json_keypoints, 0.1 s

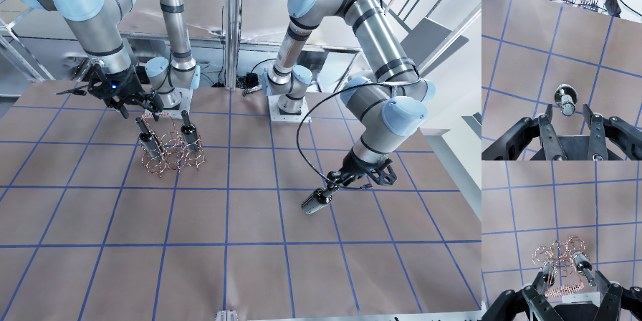R 469 -271 376, -1 -2 -100, -4 -100 2, 88. L 636 371 262, 11 3 -99, 27 -96 0, 56. Camera 871 -1 817, -50 6 -86, 1 100 7
{"right": {"points": [470.2, -268.7, 496.1, 471.6, -217.7, 374.8, 467.1, -325.2, 377.4]}, "left": {"points": [622.4, 366.6, 381.4, 646.2, 334.0, 262.1, 625.7, 407.5, 262.3]}}

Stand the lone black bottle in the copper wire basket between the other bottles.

{"left": {"points": [624.7, 366.7, 344.1, 648.2, 334.2, 224.8, 627.8, 407.3, 225.0]}}
